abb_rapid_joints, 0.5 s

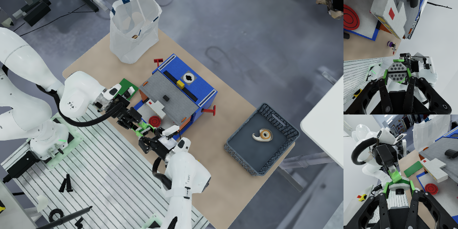R joints 50 -25 -20 -152 90 129 -95, 334 -24 231, 0 97 -24, 87 -12 -49, 56. L joints -109 -51 56 -157 -44 187 -27, 332 -14 232, 14 -90 -41, 44 -32 84, 56. Camera 255 -259 1183, 21 20 -96, 68 -73 0
T_ROB_R: MoveAbsJ [50.4,-24.9,-19.9,-152.4,90.3,129.0,-95.4], vmax, fine, tool0;
T_ROB_R: g_MoveTo 56.2;
T_ROB_L: MoveAbsJ [-108.5,-50.5,56.4,-156.8,-43.6,186.7,-27.2], vmax, fine, tool0;
T_ROB_L: g_MoveTo 56.1;

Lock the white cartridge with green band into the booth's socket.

T_ROB_R: MoveAbsJ [50.3,-24.9,-19.7,-152.4,90.4,129.1,-95.4], vmax, fine, tool0;
T_ROB_R: g_MoveTo 75.7;
T_ROB_L: MoveAbsJ [-108.6,-50.6,56.4,-156.8,-43.7,186.8,-27.0], vmax, fine, tool0;
T_ROB_L: g_MoveTo 16.1;
